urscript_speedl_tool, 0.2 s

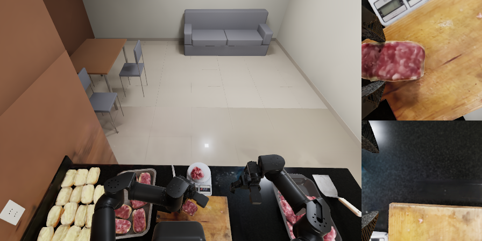R 335 1058 455, 0 100 0, -100 0 3, 95. L 6 1094 412, 0 100 0, -53 0 -85, 67. Camera 1188, -1 71 70, 100 1 0

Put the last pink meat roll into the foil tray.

speedl(in_tool([0.000, 0.000, 0.000, 0.00, 0.00, 0.00]), a=5) # right
rq_move(0) # right
speedl(in_tool([-0.128, -0.007, 0.014, -0.02, 0.04, -0.42]), a=5) # left
rq_move(83) # left
